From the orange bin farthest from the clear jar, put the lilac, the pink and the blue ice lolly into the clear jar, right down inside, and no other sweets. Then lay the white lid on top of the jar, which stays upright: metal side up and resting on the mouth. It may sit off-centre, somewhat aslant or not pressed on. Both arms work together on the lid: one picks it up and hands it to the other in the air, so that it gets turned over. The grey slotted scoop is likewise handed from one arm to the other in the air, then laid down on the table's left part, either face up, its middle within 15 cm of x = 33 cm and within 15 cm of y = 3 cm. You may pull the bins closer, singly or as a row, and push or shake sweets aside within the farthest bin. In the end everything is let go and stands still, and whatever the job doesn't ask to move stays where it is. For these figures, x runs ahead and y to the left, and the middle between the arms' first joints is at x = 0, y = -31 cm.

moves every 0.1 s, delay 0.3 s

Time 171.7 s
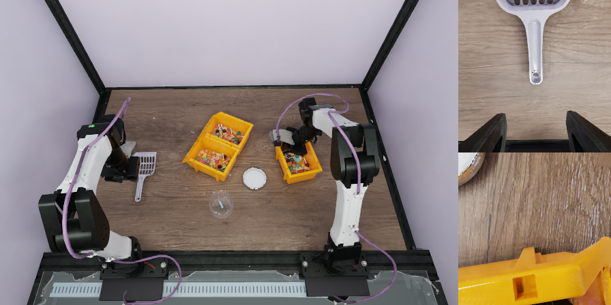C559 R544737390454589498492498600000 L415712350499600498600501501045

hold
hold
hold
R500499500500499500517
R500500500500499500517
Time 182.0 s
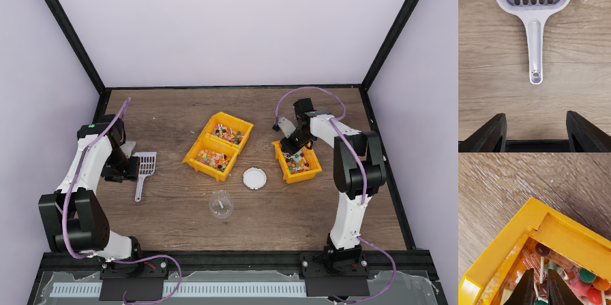C559 R546733393472594518573508568010 L415712350499600498600501501045

R498504501
R498506501
R497508501
R497510501
R497513501
R498515501
R499516501
R499518500
R499519499
R499518499
R499516499
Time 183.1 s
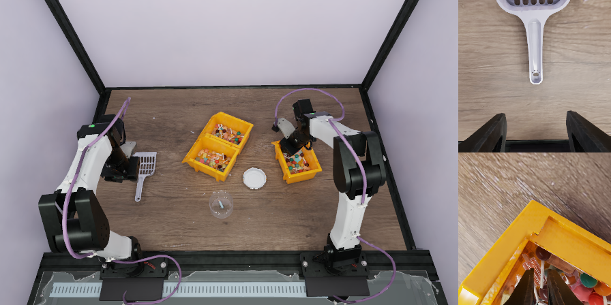C559 R546734393472594520572508569010 L415712350499600498600501501045

R499515500
R499515499
R499515498
R499515498
R499514498
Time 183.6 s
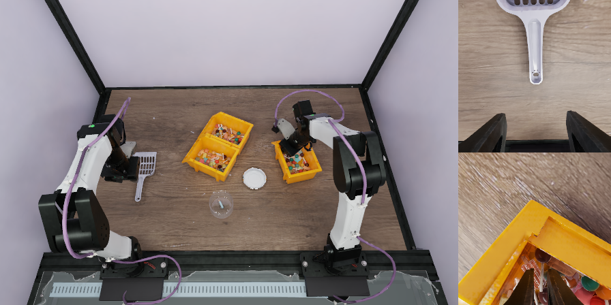C559 R546735393471594520572507569010 L415712350499600498600501501045

R500508499
R500502500
hold
hold
R500503500500500500490
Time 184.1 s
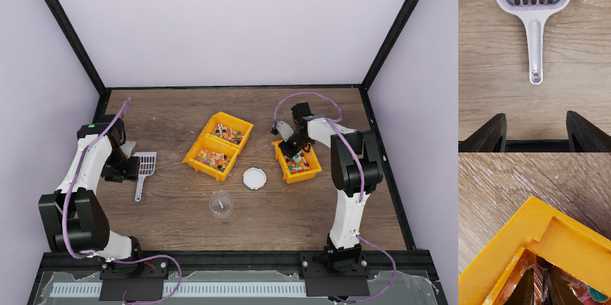C559 R546738392472594518572508569010 L415712350499600498600501501045

R500504500500500500490
R501505498
R501505497
R501505497
R501505497
R501504497
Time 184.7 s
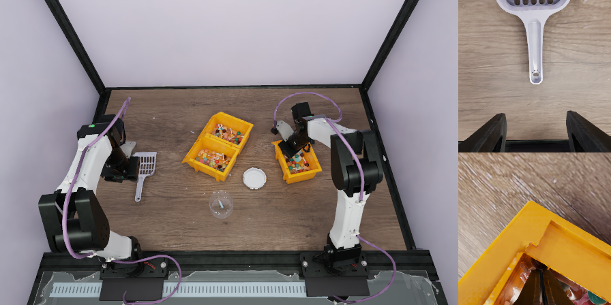C559 R546738393471594519572508569002 L415712350499600498600501501045

R501505497
R501504497
R501504497
R501504497
R501504497
R501504497
R501504497
R501504497
R501504497
R501504497
R501504497
R501504497
R501504497
R501504497
R501500498
R501497498
R502493497
R502489497
R503484496
R504480495
R506475493
R508470491
R508470493
R505471498
R504474502504499500499
R504476504504500500499
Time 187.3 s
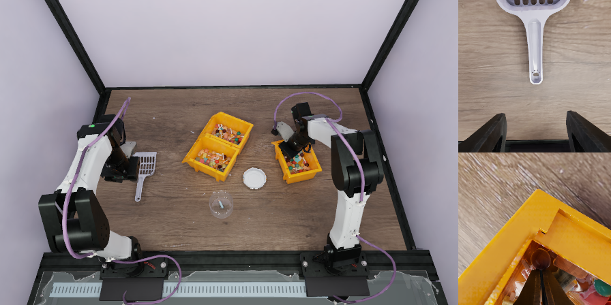C559 R546737390472595515572511568002 L415712350499600498600501501045

R504476505504500500499
R504476505504500500499
R504478506504499500499
R503484506504499500499
R502494502
